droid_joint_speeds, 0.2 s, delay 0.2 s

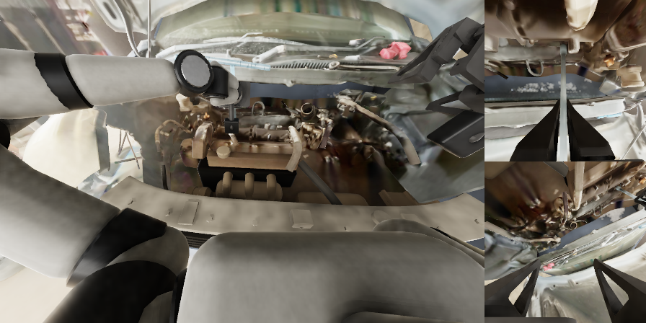R joints 40 78 126 -135 31 -38 -92, 326 -246 60, 79 3 -61, 27 88 39, 89. L joints 40 135 93 -130 -22 -13 -57, 555 86 -56, 84 -1 -54, 2 100 1, 10. Torso joints 560. Base. Camera 65 62 158, 68 -1 -73, 0 -100 1

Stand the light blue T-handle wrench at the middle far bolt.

[0.00, 0.00, 0.00, 0.00, 0.00, 0.00, 0.00, 0.01, 0.00, 0.01, -0.02, 0.00, -0.01, 0.00, 0.01, 1.00, 0.000, 0.000, 0.000, 0.00]
